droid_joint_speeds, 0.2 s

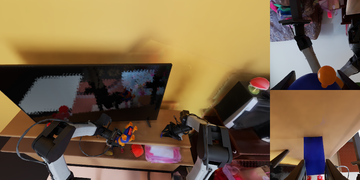R joints -6 108 63 -48 -42 85, 314 -231 46, 2 67 -74, -100 4 0, 25. L joints -23 104 46 -11 77 -106, 215 38 101, -31 -92 -22, 94 -34 9, 51. Camera -57 -34 836, 70 3 -71, 6 -100 2

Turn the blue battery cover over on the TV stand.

[-0.09, 0.07, 0.03, -0.06, 0.04, -0.13, 0.78, 0.00, 0.00, 0.00, 0.00, 0.00, 0.00, 0.86]
